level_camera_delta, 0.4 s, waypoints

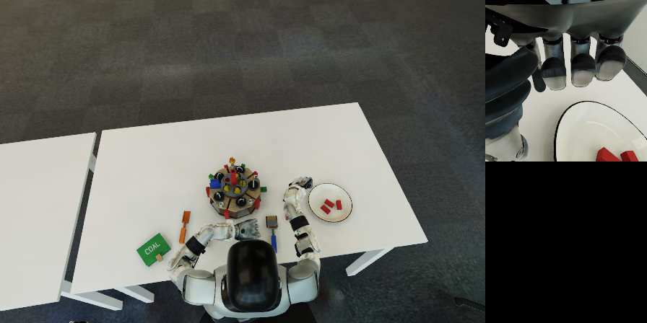R 225 1046 543, 34 94 -7, -30 4 -95, 51, tips -16 -65 138, -17 -130 135, 2 -82 86, 16 -84 82, 28 -86 76. L 2 1057 375, 0 98 19, 100 -1 3, 50, tips 13 66 138, 10 130 135, 17 82 84, 30 83 78, 44 87 71. Camera 1121, -2 83 56, 100 2 0

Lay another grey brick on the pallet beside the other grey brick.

R501501499500501500503t500499500m500500500r500500500 L487500492500500500504t500500500i500500500r500500500
